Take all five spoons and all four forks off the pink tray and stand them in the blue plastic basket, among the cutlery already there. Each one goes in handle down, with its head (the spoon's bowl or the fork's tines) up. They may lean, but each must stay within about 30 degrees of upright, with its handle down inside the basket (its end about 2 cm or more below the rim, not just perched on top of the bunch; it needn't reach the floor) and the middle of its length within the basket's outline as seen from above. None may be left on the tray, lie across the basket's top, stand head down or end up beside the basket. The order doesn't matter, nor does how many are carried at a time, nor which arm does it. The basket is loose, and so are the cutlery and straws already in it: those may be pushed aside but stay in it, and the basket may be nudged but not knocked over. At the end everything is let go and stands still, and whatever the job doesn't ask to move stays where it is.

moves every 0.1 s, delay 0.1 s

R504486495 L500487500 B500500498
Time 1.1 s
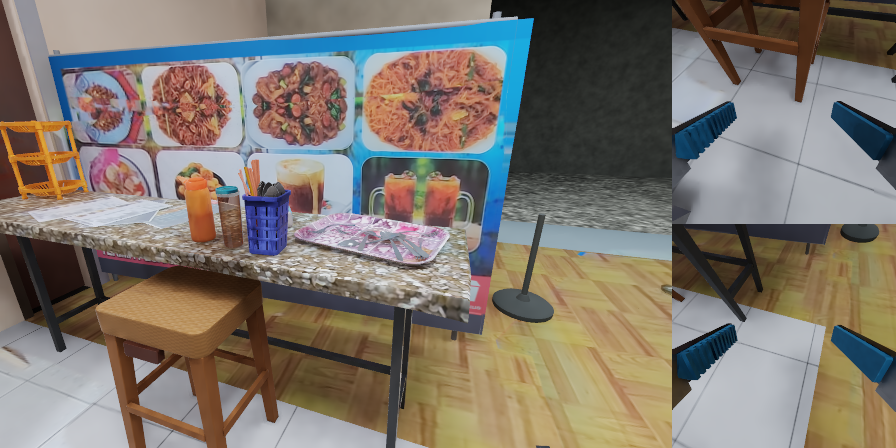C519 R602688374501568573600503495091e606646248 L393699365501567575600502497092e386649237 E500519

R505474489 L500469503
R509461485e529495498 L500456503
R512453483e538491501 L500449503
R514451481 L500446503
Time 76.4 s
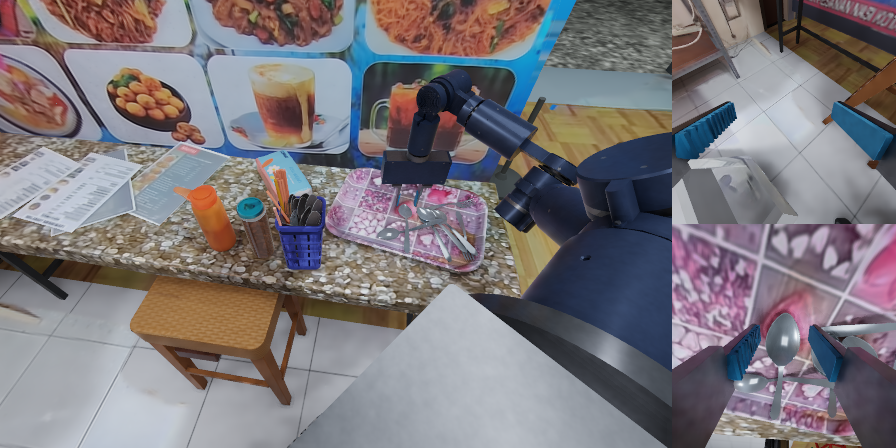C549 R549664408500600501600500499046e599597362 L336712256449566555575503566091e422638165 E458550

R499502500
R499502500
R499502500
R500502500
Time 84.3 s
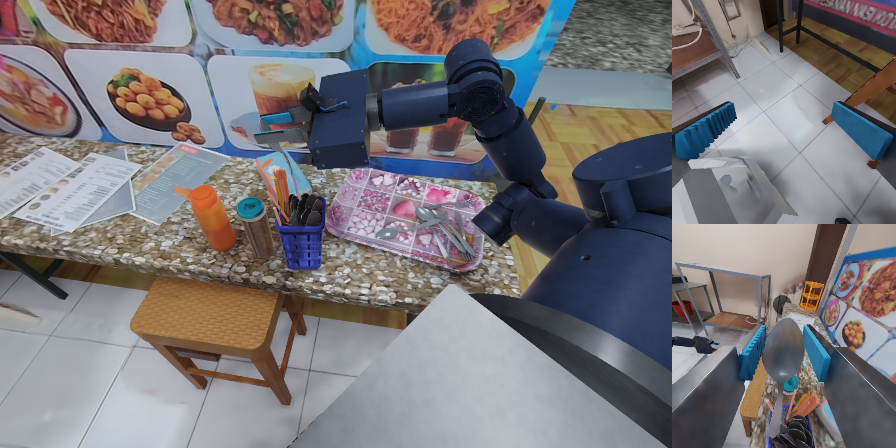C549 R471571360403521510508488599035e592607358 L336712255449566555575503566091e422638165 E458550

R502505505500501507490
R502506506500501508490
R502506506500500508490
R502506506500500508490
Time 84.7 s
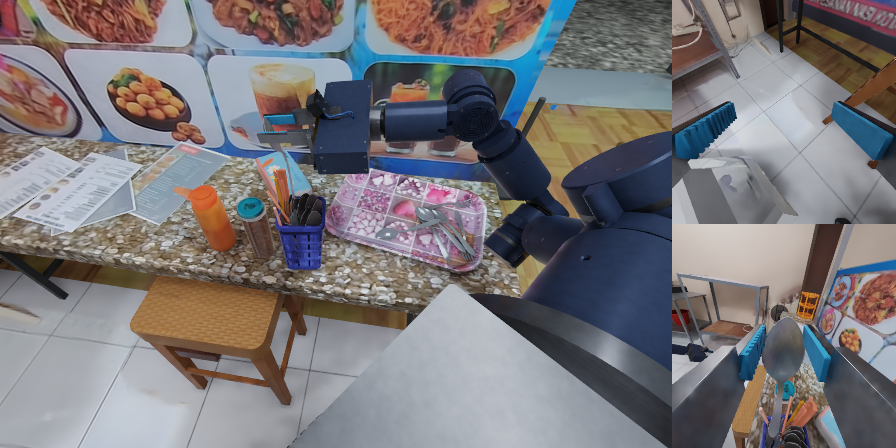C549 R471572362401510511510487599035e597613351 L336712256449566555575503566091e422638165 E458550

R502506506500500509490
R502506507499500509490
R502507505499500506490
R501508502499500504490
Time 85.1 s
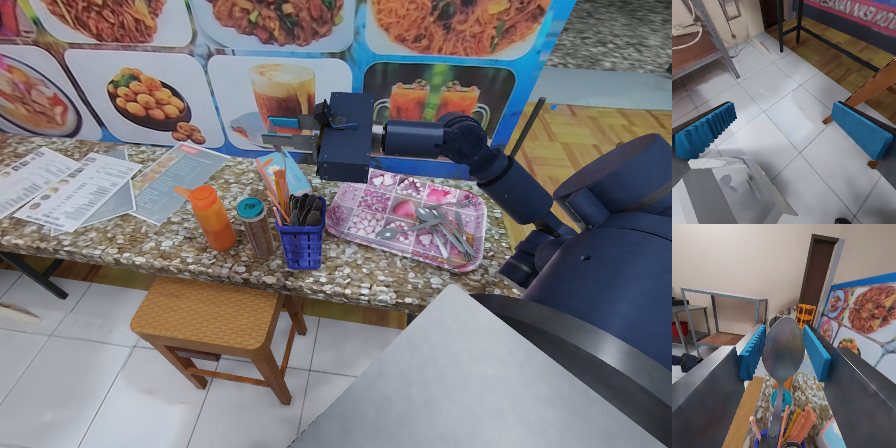C549 R472575365401498511511487599035e601619341 L336712256449566555575503566091e422638165 E458550

R501509501
R500509500
R500509500
R500509500
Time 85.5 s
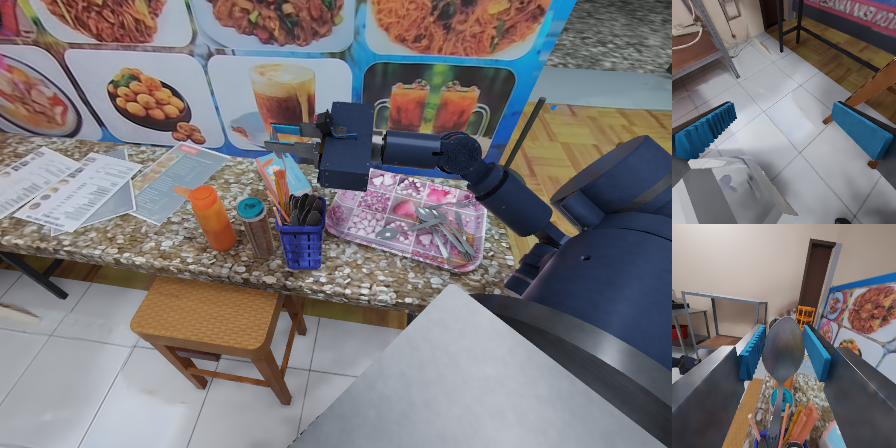C549 R472578365401496511512488599035e602622336 L336712256449566555575503566091e422638165 E458550

R500509500
R500509500
R500509500
R500509500
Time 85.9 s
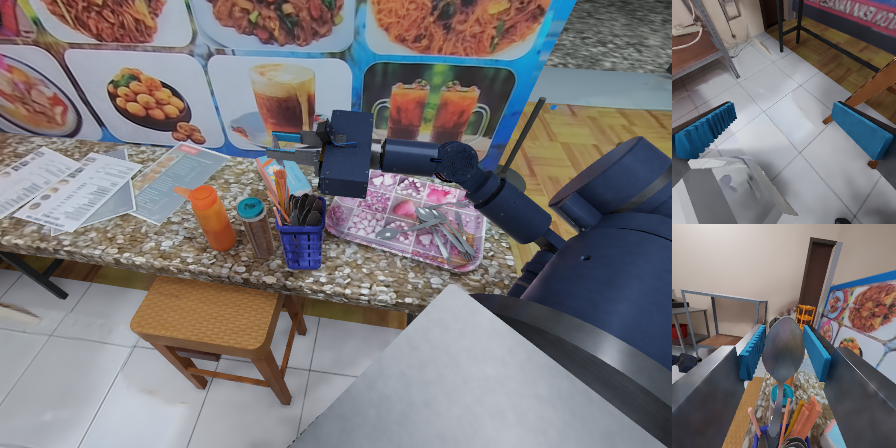C549 R472582365401496511512488599035e602624333 L336712256449566555575503566091e422638165 E458550

R500509500
R500509500
R500509500
R500509501
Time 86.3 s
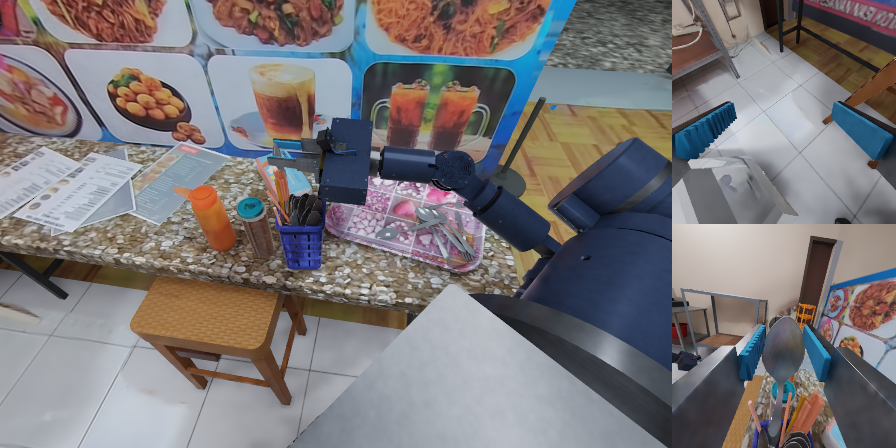C549 R472586365401496511512488599035e602625330 L336712256449566555575503566091e422638165 E458550

R500508501
R501509500
R501509500
R500509500
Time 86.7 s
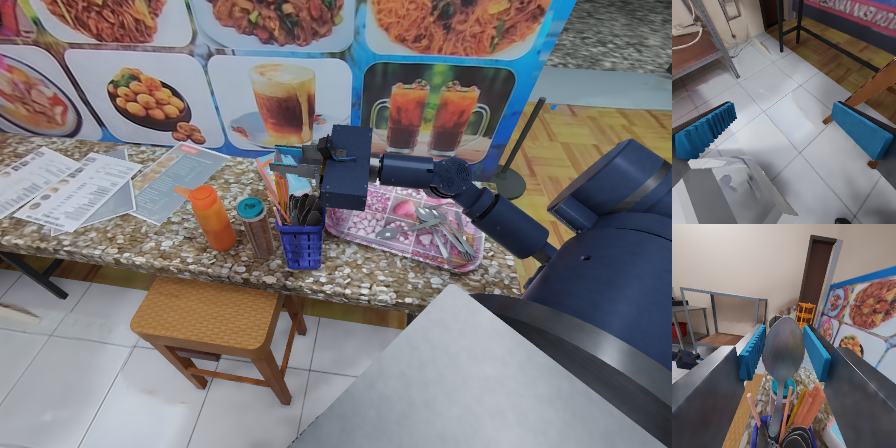C549 R472590365401496511512488599035e602627327 L336712256449566555575503566091e422638165 E458550

R500509500
R500509500
R500509500
R500509500
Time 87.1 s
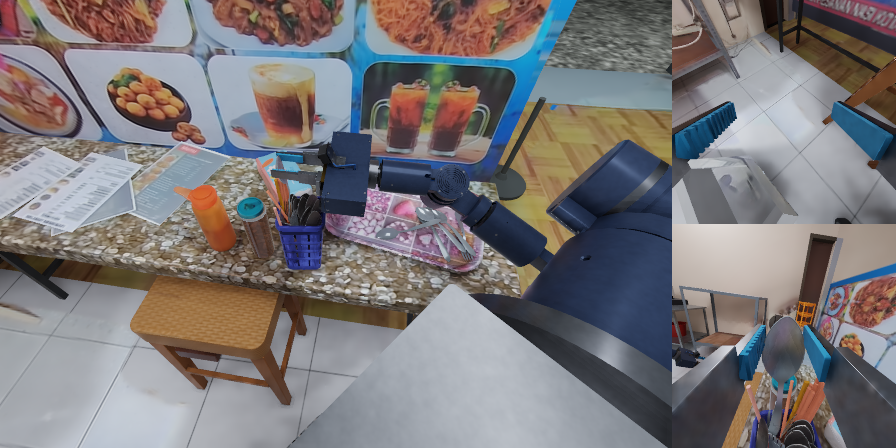C549 R472594366401496511512488599035e602629324 L336712256449566555575503566091e422638165 E458550

R500509500
R500509500
R500508500
R500509500499500499490
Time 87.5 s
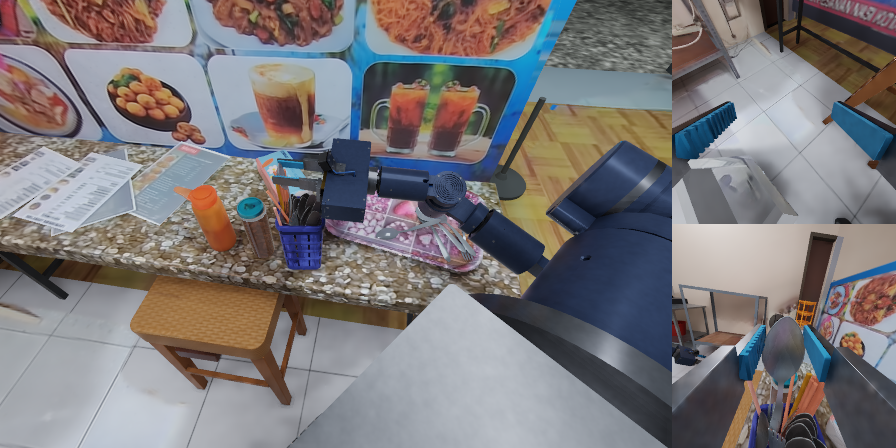C549 R472597366401496511512488599035e601630320 L336712256449566555575503566091e422638165 E458550

R499509500
R499509501
R500509501499500499490
R500509501
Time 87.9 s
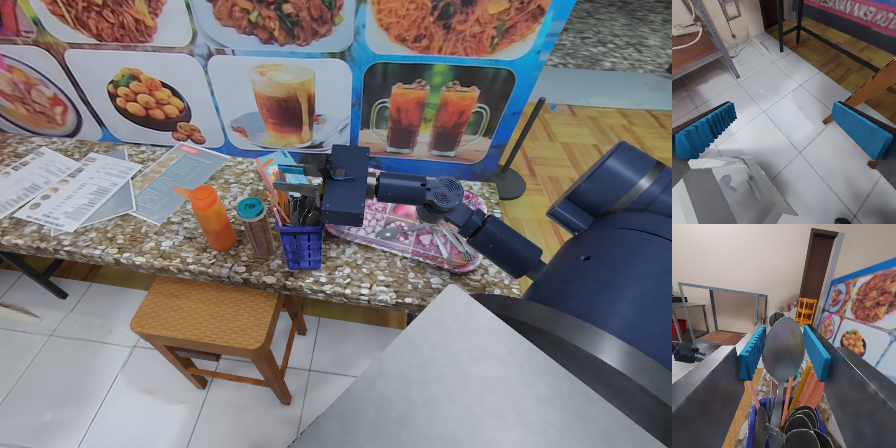C549 R472601366401497511512489599035e600631318 L336712256449566555575503566091e422638165 E458550

R500509501499500499490
R500509501
R499509501500500499490
R499509500499500498490
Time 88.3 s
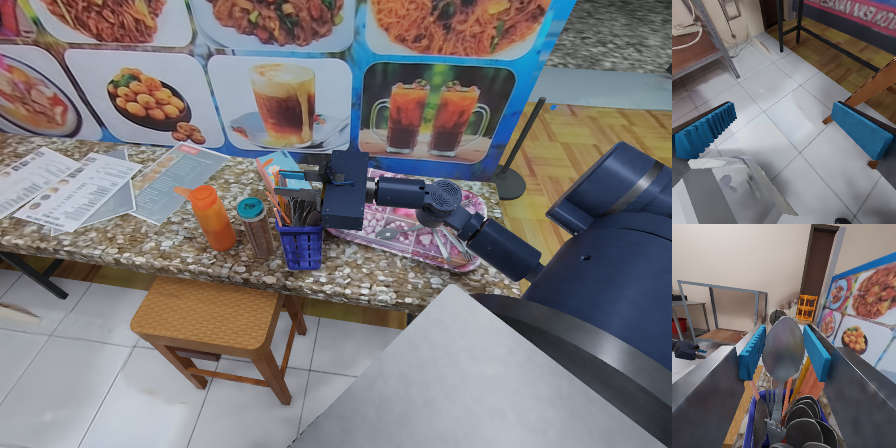C549 R472605366401499511512489599035e600631317 L336712256449566555575503566091e422638165 E458550

R500509500
R500509501
R500509501
R500509500
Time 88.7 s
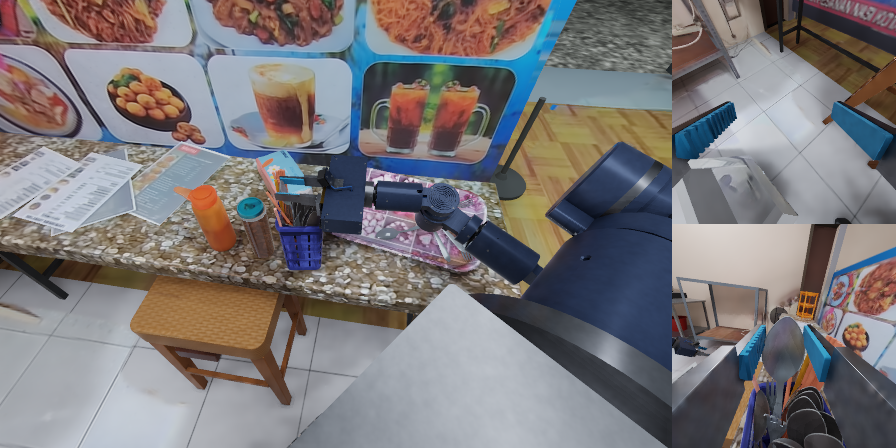C549 R472609367401500511511490599035e599632316 L336712256449566555575503566091e422638165 E458550

R500509500
R500509500499500499490
R500505500
R500504500
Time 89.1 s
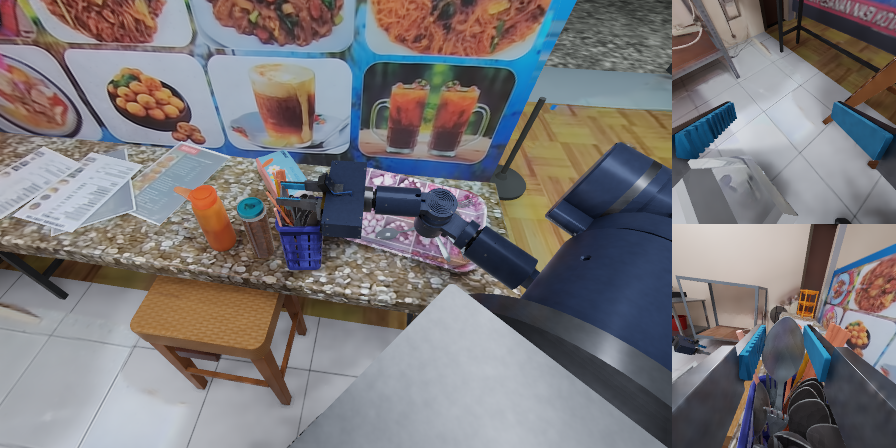C549 R472612367401501511511490599035e598632314 L336712256449566555575503566091e422638165 E458550

R500506501
R501506501
R501505500
R500505500
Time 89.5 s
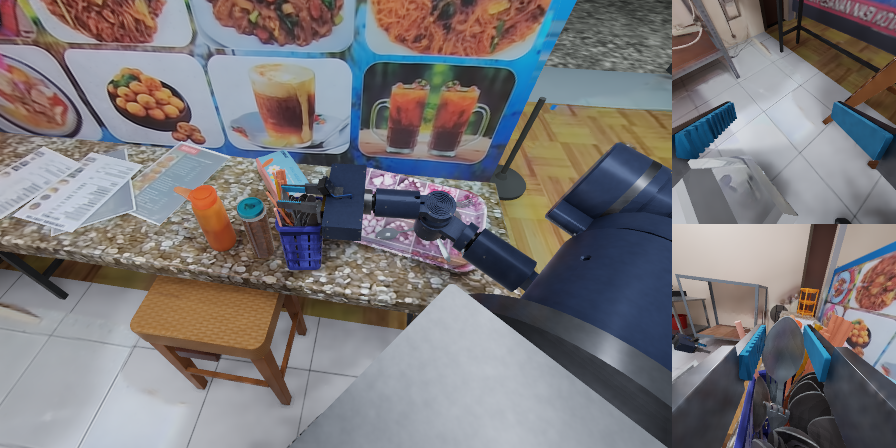C549 R472615367401501511511490599035e598633313 L336712256449566555575503566091e422638165 E458550

R500505500
R500504500
R500504500
R500503500
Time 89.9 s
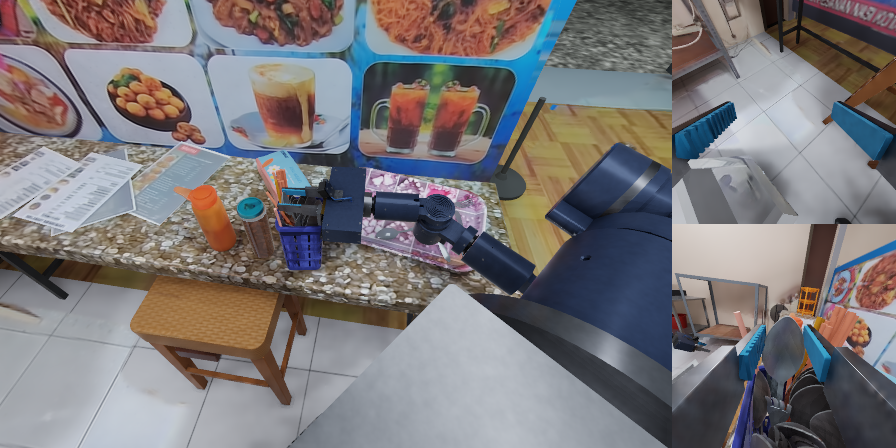C549 R472617367401501511511490599035e597633312 L336712256449566555575503566091e422638165 E458550

R501503501
R501503501
R500502500
R500502500500500499490
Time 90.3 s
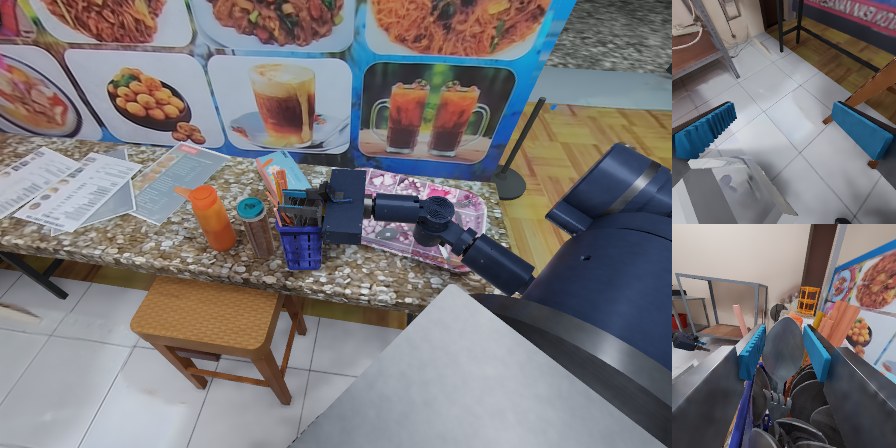C549 R472618367401501511511490599035e597633311 L336712256449566555575503566091e422638165 E458550

hold
R500502500
R500502500
R500502500
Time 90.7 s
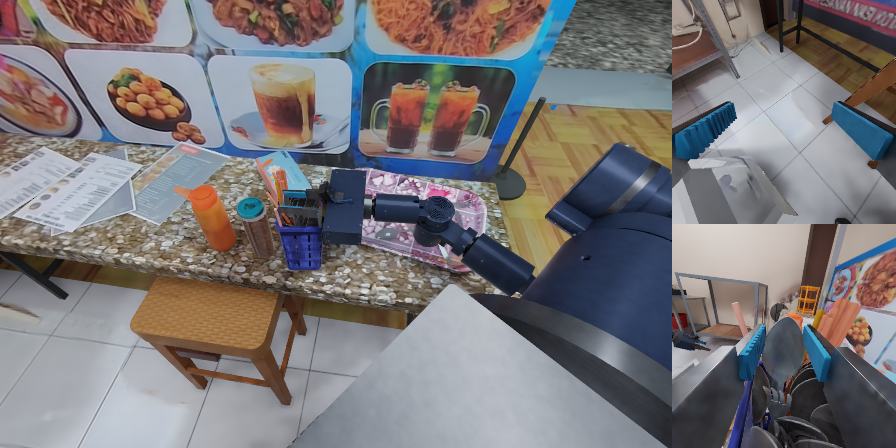C549 R472619367401502511511491599035e597633311 L336712255449566555575503566091e422638165 E458550

R500503500
R500503500
R500502501
R501502501
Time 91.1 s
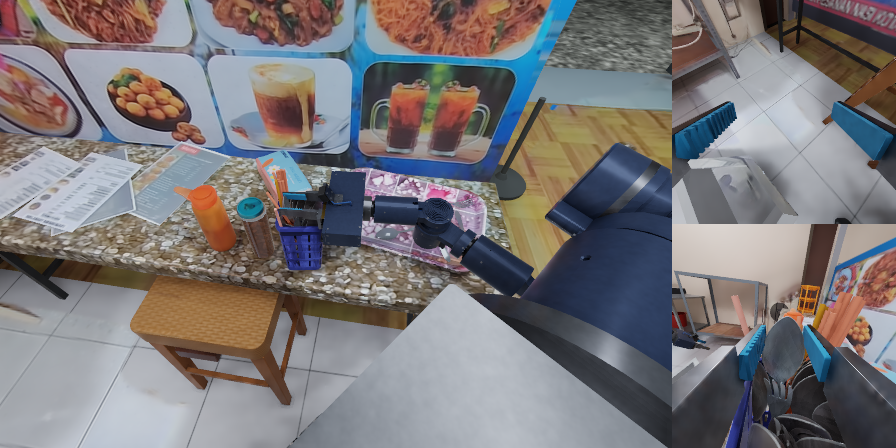C549 R472620367401502511511490599035e597634310 L336712255449566555575503566091e422638165 E458550

R501502500
hold
hold
hold
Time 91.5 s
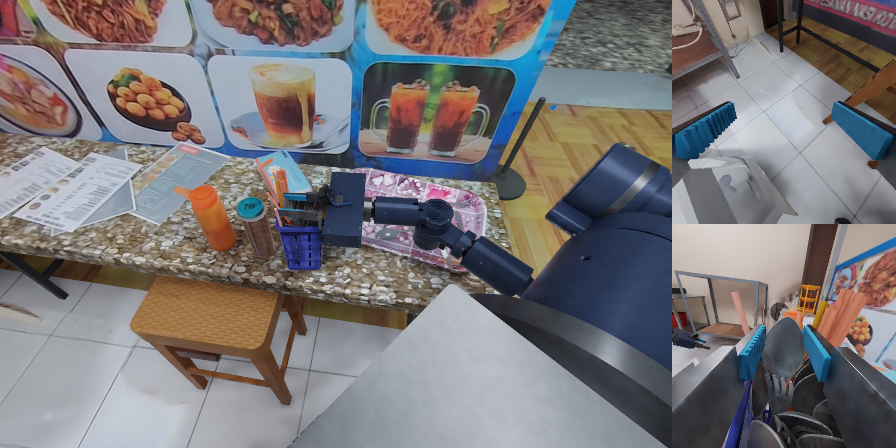C549 R472621367401502511511490599035e597634310 L336712255449566555575503566091e422638165 E458550

hold
R500500500499500500516
R500500500499500500516
R500500500500500500512
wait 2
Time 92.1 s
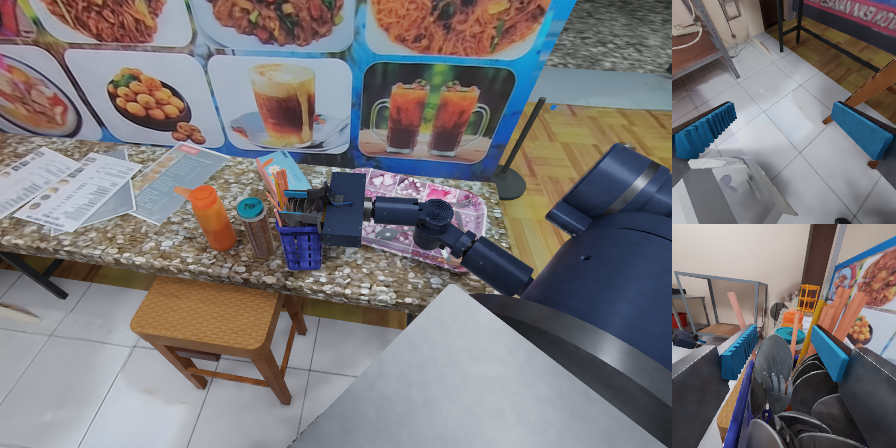C549 R472621367401502511511491599051e597634310 L336712255449566555575503566091e422638165 E458550

hold
R503495500
R506491500500500499500
R510487501
R513484500500500498500
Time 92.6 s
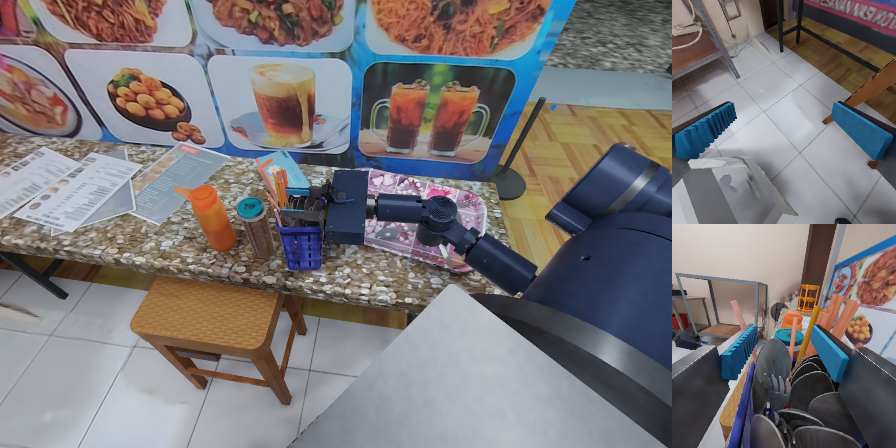C549 R474618367401503511511492599051e600632312 L336712255449566555575503566091e422638165 E458550

R521478505499500491500
R529475510500500485500
R530476513502500483500
R528479512501500483500
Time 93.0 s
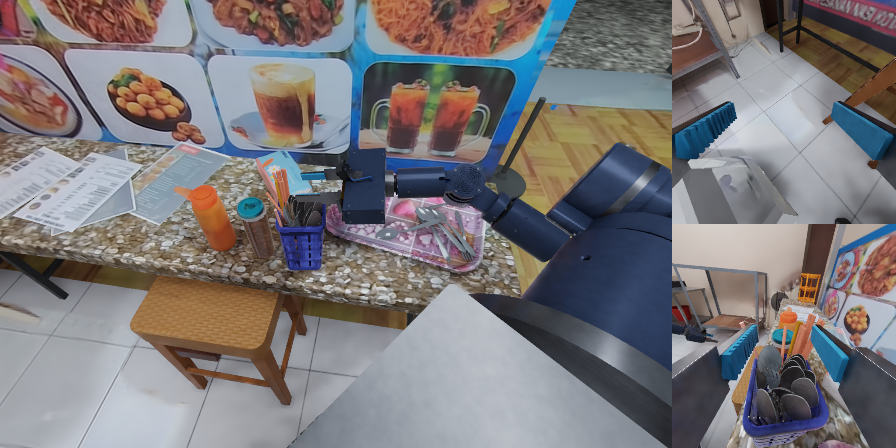C549 R483609369402518511510494599051e613621326 L336712256449566555575503566091e422638165 E458550

R527479513501500483500
R528479514500500482500
R524480513500500485500
R521482511500500487500
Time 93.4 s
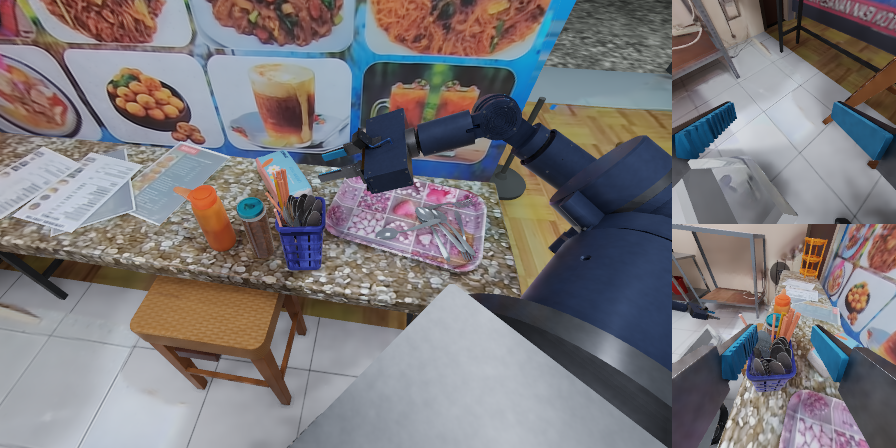C549 R494601374410541510508493599051e621603345 L336712255449566555575503566091e422638165 E458550

R514487507500500491500
R509491505500500495500
R504496502
R501498501
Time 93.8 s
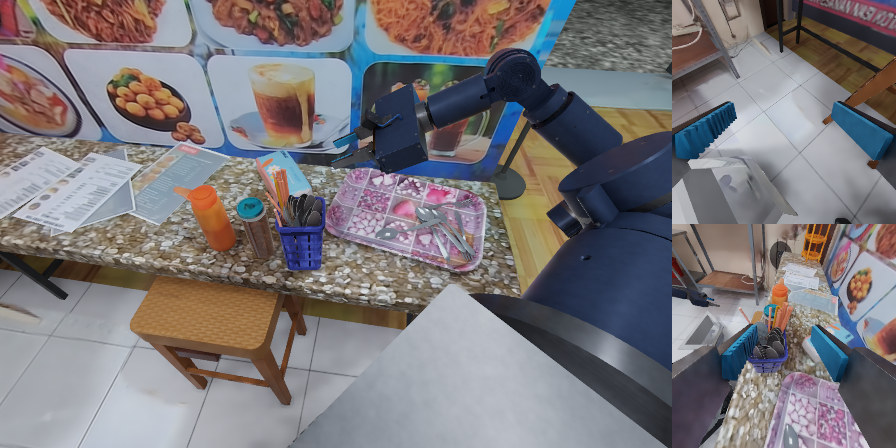C549 R500596376415552510507492599051e621594352 L336712255449566555575503566091e422638165 E458550

hold
hold
R502512503500499496500e497500502
R507545509500498486500e490503505
R517583515500497474500e482506509
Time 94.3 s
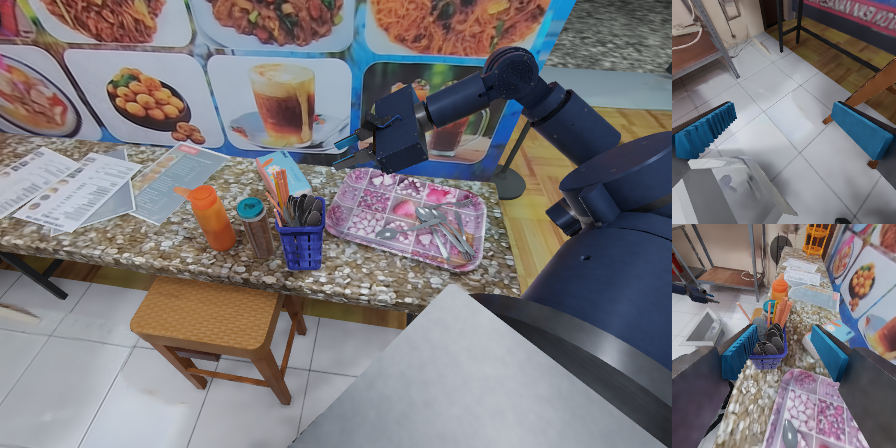C549 R501601378418557509505492600051e619594353 L336712255449566555575503566091e422638165 E458550

R531608515500495464500e474508512
R548613512499493458500e469508514
R560601509499492456500e468506514
R564579506499492459500e469504512
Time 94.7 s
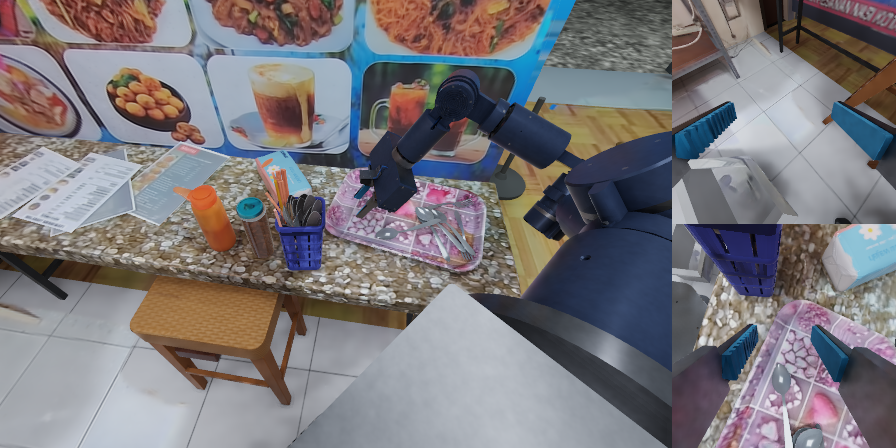C549 R517646384459591503493493599051e609597358 L336712255449566555575503566091e422638165 E458550

R557551505499494467500e475503509
R537526504499497479500e484501506
R513508502500499492500e493500503
R502501500
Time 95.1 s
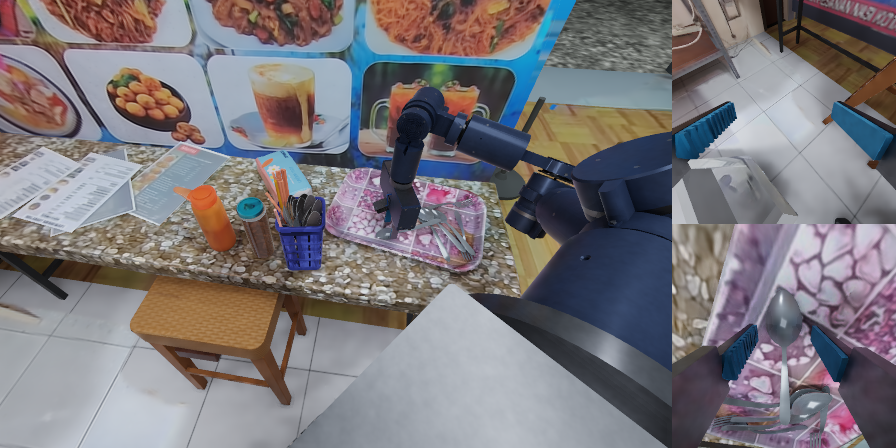C549 R536665386499600501484499599051e600598361 L336712255449566555575503566091e422638165 E458550

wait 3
R499501500
R499502500
hold
R499501499499499500500
R498502499
R498502499
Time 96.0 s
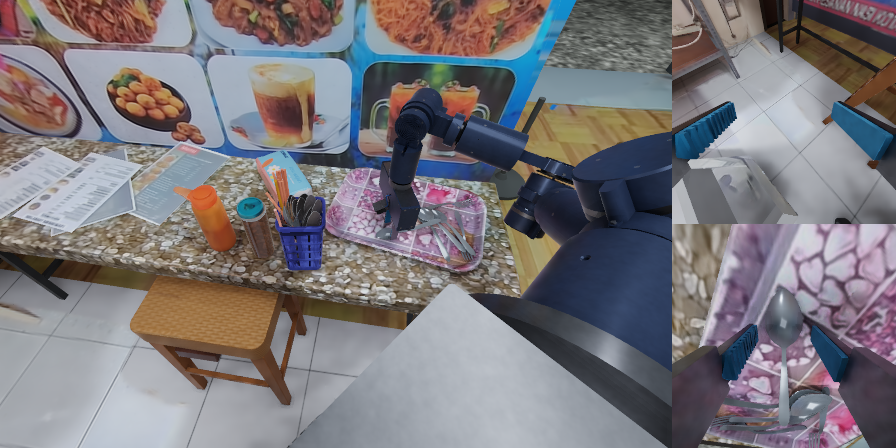C549 R536666386499600501483499599051e599598361 L336712255449566555575503566091e422638165 E458550

hold
R499502500
R499503500
R499503500
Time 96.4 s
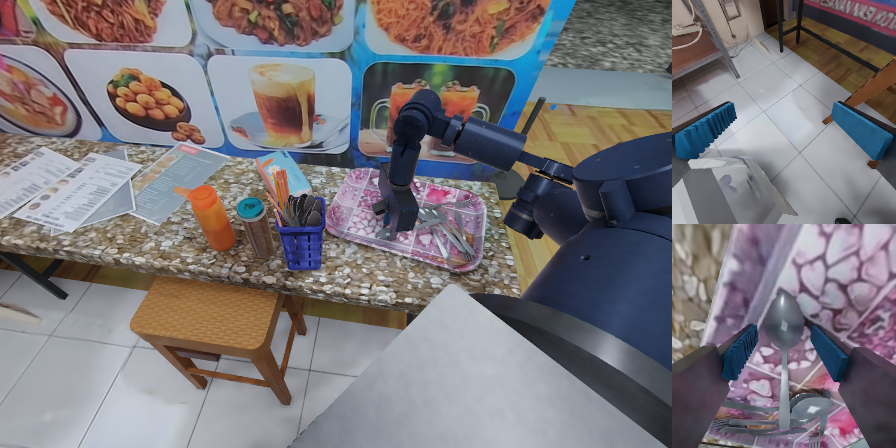C549 R535666385499600500483499599051e599598361 L336712255449566555575503566091e422638165 E458550

hold
R500501500
R500502500
R500503500
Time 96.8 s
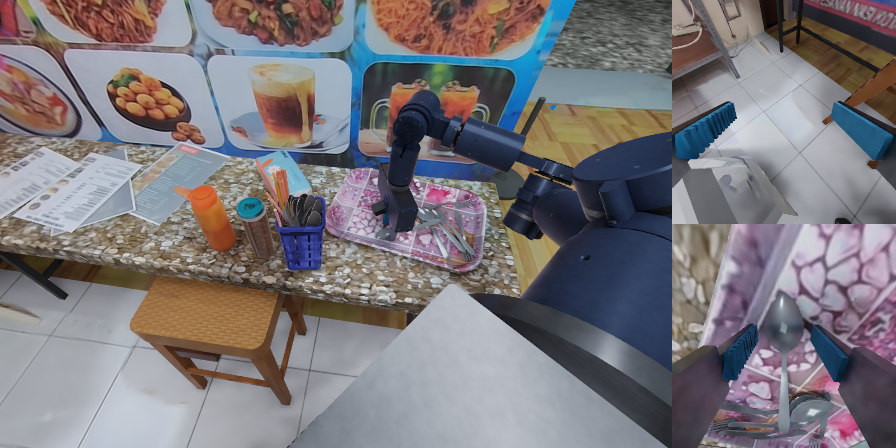C549 R535667385499600500483499599051e599599361 L336712255449566555575503566091e422638165 E458550

R500502499
R500502500
R500502500
R500503500
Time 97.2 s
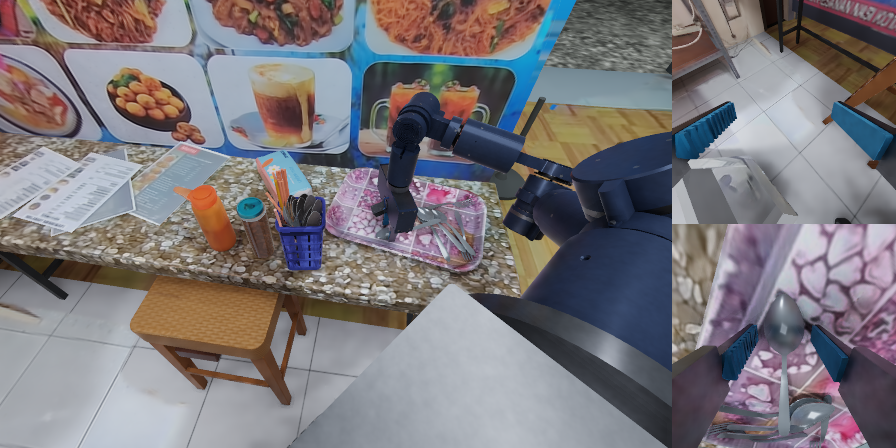C549 R535668385499600500483499599051e599599361 L336712255449566555575503566091e422638165 E458550

R500502500
R500502500
R500503500
R500503500
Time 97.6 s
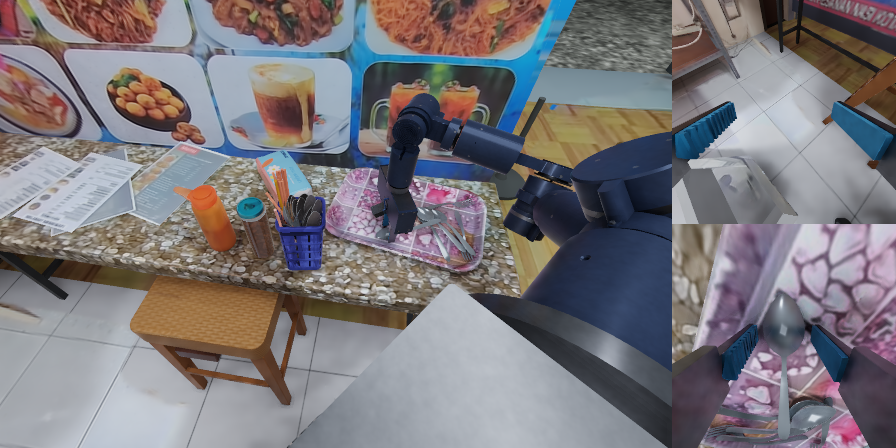C549 R535668385499600500483499599051e599599361 L336712255449566555575503566091e422638165 E458550

hold
R500502500
R500503500
R500503500
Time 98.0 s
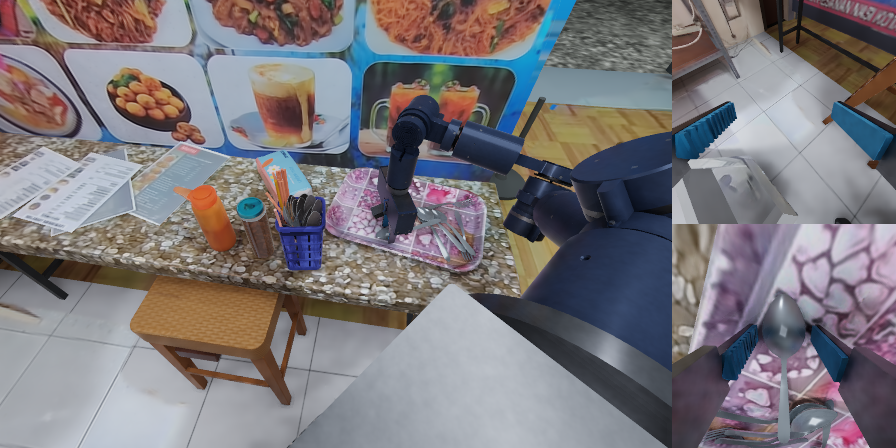C549 R535669386499600500483499599051e599599361 L336712255449566555575503566091e422638165 E458550

hold
R500500500
hold
R500499500
R500499500
hold
R500499500500500500460
R500500500500500500460
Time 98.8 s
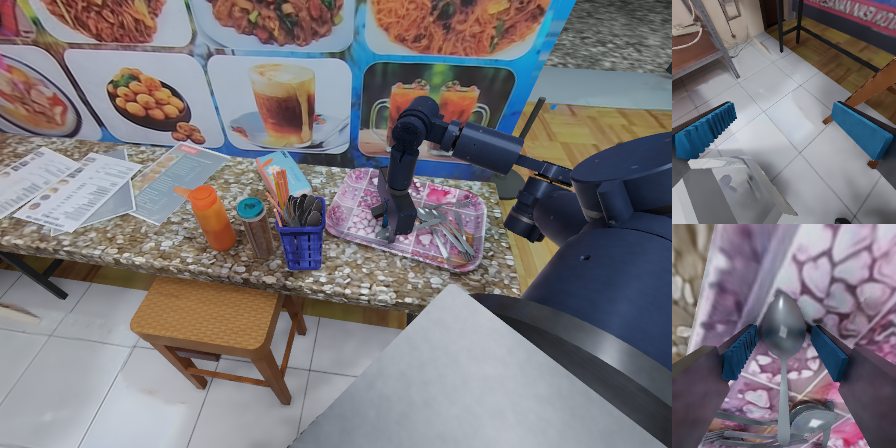C549 R535670386499600500483499599045e599599361 L336712255449566555575503566091e422638165 E458550

R500500500500500500462
R500500500500500500462
R500500500500500500462
hold
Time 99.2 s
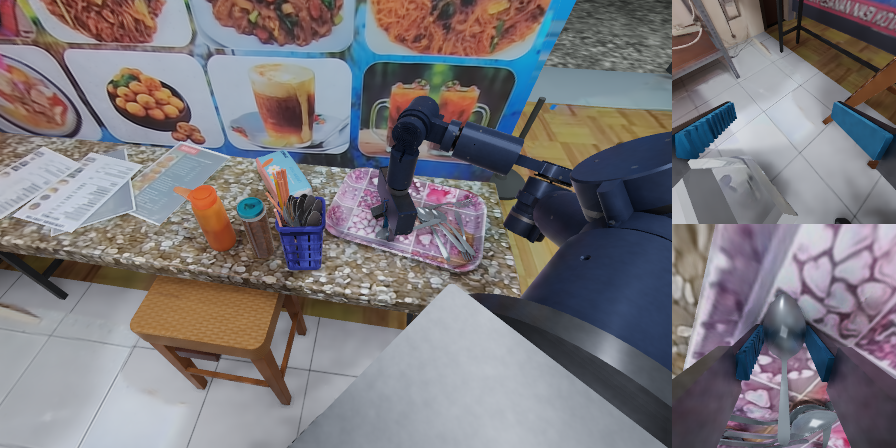C549 R535670385499600500483499599038e599599361 L336712255449566555575503566091e422638165 E458550

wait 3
R500495500
R500490500500500502490
R499481500499500504490
R499474500499500504490
R496464499499500511490
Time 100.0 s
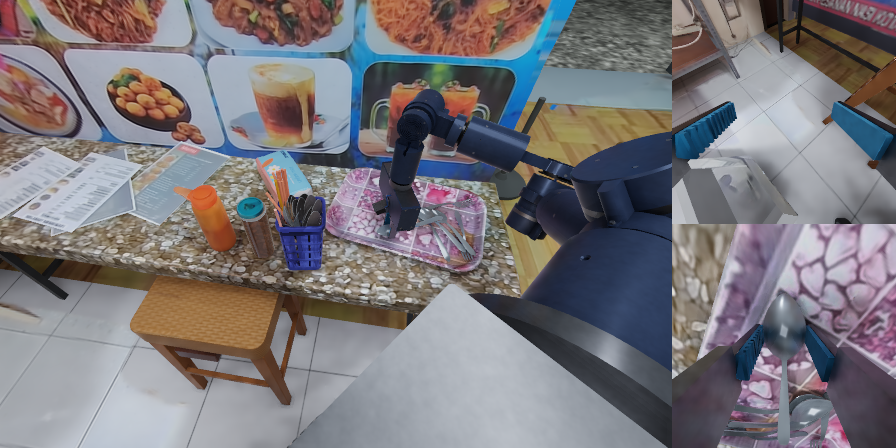C549 R535664385496600500483500599038e601598361 L336712255449566555575503566091e422638165 E458550

R493456498498501517490
R492456497497501518490
R489458495497501519490
R484458493497501519490
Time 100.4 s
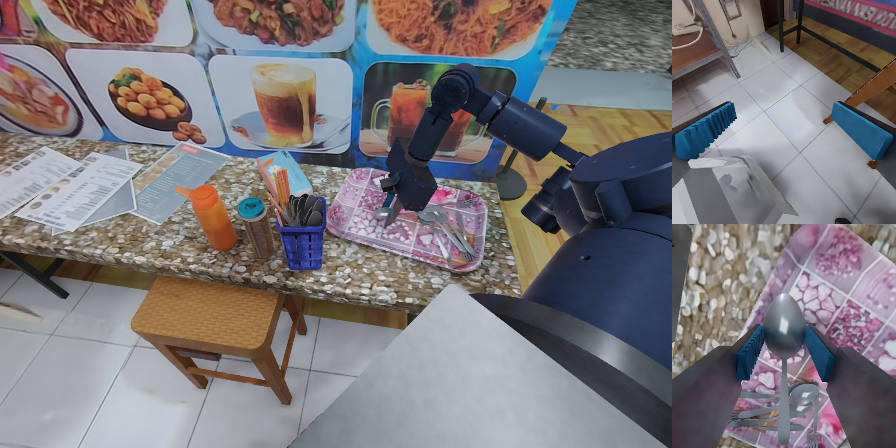C549 R531646384473596496484499599038e610595359 L336712255449566555575503566091e422638165 E458550

R481458493497501518490
R478457491497500519490
R475457490497500519490
R471457488497501519490
